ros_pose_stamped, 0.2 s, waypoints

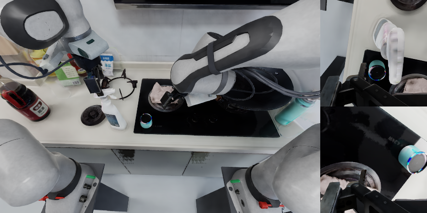R 301 -36 145, -2 34 -94, -53 80 30, 87. L 283 236 282, 0 -2 -100, 97 22 0, 88. Camera -102 -3 687, 59 3 -81, 3 -100 -1
right_pose: {position: {x: 0.3014, y: -0.0355, z: 0.1448}, orientation: {x: -0.271, y: 0.947, z: 0.169, w: 0.039}}
right_gripper: {position: 0.0874}
left_pose: {position: {x: 0.2826, y: 0.2357, z: 0.2823}, orientation: {x: 0.624, y: 0.782, z: -0.006, w: 0.006}}
left_gripper: {position: 0.0875}

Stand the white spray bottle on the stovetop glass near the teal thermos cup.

right_pose: {position: {x: 0.3013, y: -0.0347, z: 0.1443}, orientation: {x: -0.269, y: 0.948, z: 0.167, w: 0.039}}
right_gripper: {position: 0.0877}
left_pose: {position: {x: 0.2766, y: 0.2355, z: 0.3203}, orientation: {x: 0.625, y: 0.781, z: -0.002, w: 0.000}}
left_gripper: {position: 0.0880}
